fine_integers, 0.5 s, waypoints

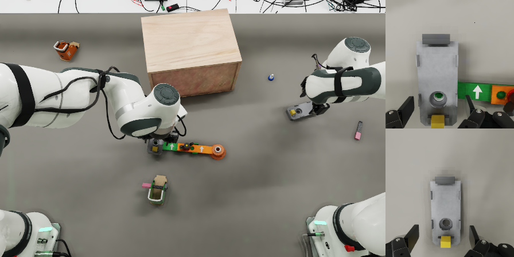R 451 -486 69, 0 0 -100, -97 -26 0, 76. L 311 105 51, -1 17 -98, -10 -98 -17, 76. Camera -60 -3 1028, 40 -3 -92, -3 -100 2
45124,-48572,6941,-24903,19098,58,7628,31065,10476,5054,-29640,1530,276,7596

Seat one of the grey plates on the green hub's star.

45126,-48632,6902,-25024,19036,36,7641,31870,10656,4454,-29622,1694,-206,7637
